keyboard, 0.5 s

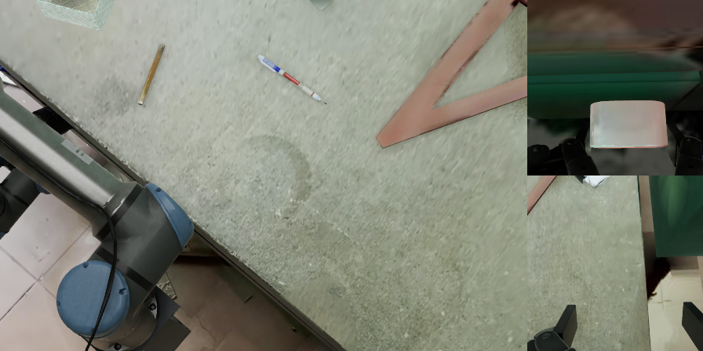R 403 852 35, 32 88 35, 76 -2 -65, 88. L -422 1501 652, 53 58 62, -76 0 65, 61. Camera 1262, 0 96 29, 100 0 0

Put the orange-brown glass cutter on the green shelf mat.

L> a8 r5 s10 z17
